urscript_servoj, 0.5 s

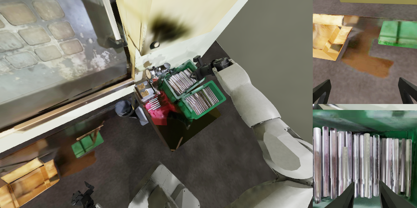R joints 27 -139 26 61 -120 -40 44, 583 -776 190, 39 -3 -92, -10 -99 -1, 32. L joints -5 8 1 -96 -1 38 -1, 606 300 -295, 80 11 -59, 2 -99 -16, 89. Torso joints -616. Base. Head -50 31. Camera 574 -214 788, 7 -35 -93, -72 -66 20
servoj([0.4748, -2.4341, 0.4567, 1.0722, -2.0936, -0.7031, 0.7662]) # right
rq_move(163) # right
servoj([-0.0881, 0.1330, 0.0191, -1.6789, -0.0161, 0.6592, -0.0210]) # left
rq_move(3) # left
set_torso([-0.616])
set_base([0.000, 0.000, 0.0000])
set_head([-0.8761, 0.5486])

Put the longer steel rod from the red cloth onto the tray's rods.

servoj([0.4748, -2.4343, 0.4567, 1.0802, -2.0936, -0.6990, 0.7563]) # right
rq_move(162) # right
